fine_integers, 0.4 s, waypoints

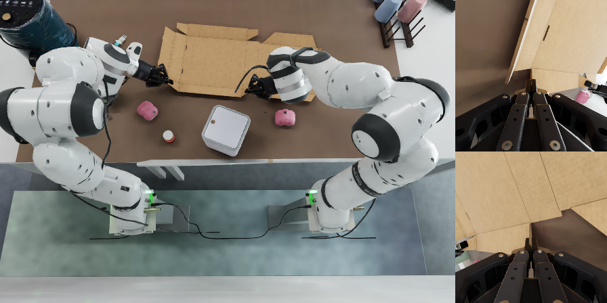R 416 -75 40, 19 67 -72, -43 -60 -67, 4. L 460 253 42, 1 -69 -72, 27 -69 67, 4. Camera -156 16 1131, 27 0 -96, -1 -100 0
41640,-7454,3978,-22922,6182,-64,412,46013,25293,4171,23555,3270,-1227,375

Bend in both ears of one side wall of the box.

42586,-7908,4386,-21771,7991,3028,21,46963,24808,4637,24666,3805,-3991,0
